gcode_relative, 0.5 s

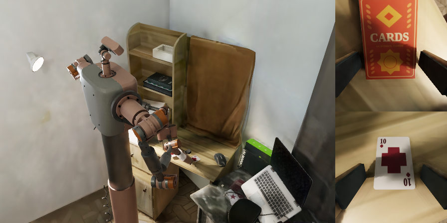R 459 -157 16, 67 -1 -74, -2 -100 0, 74. L 415 35 18, -6 -26 -96, -97 26 -1, 78. Camera -549 -1267 1438, 49 67 -56, 81 -59 0

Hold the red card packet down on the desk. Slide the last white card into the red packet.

T1 G91 G1 X1.3 Y0.9 Z-1.0 A0.1 B-0.3 C0.6 S50.4
T2 G91 G1 X-0.3 Y-0.2 Z-0.2 A-0.4 B-0.1 C-0.1 S55.9
